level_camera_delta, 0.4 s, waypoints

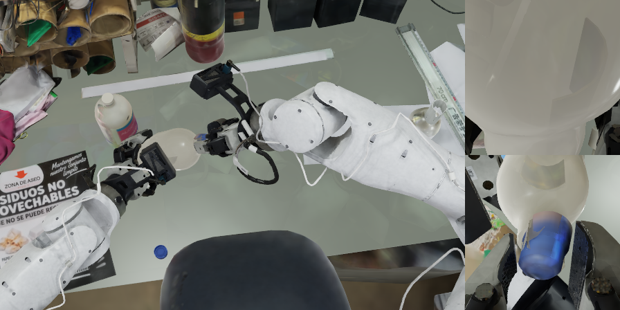R -47 933 415, -68 72 16, 63 45 64, 35. L -153 1053 450, 46 40 79, 51 61 -61, 77. Camera 1230, 0 92 39, 100 0 0

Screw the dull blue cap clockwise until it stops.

R501498501500500500522 L497501502500499501460
